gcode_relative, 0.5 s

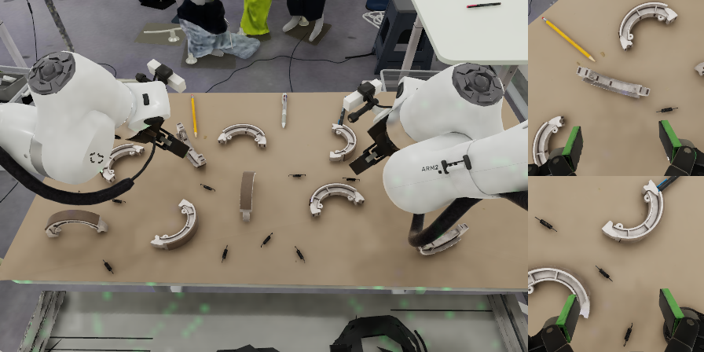R 461 -211 93, 45 18 -87, 60 -78 15, 82. L 482 218 119, 48 -20 -85, -55 -83 -12, 82. Camera -124 -6 705, 66 2 -75, 1 -100 -2

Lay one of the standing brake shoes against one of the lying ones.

T1 G91 G1 X-7.9 Y25.4 Z28.0 A11.1 B7.2 C1.6 S45.6
T2 G91 G1 X-6.8 Y-40.3 Z-7.3 A0.1 B8.6 C6.7 S46.2
